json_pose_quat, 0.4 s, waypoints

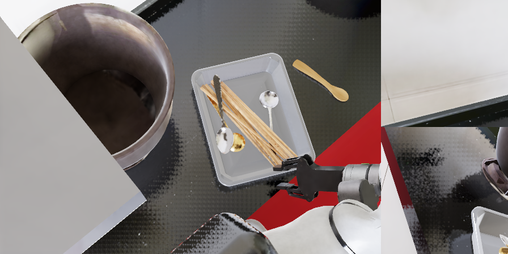R 109 -236 66, 58 44 -68, 81 -38 44, 32. L 432 321 202, 79 -22 -57, -27 -96 -1, 66. Camera 102 14 944, 23 -19 -96, -64 -77 0
{"right": {"position": [0.109, -0.236, 0.066], "rotation": [0.002, -0.730, -0.556, -0.398], "gripper": 0.032}, "left": {"position": [0.432, 0.321, 0.202], "rotation": [0.058, 0.877, -0.126, 0.459], "gripper": 0.066}}

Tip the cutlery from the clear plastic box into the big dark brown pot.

{"right": {"position": [0.131, -0.225, 0.043], "rotation": [0.004, -0.729, -0.556, -0.399], "gripper": 0.034}}
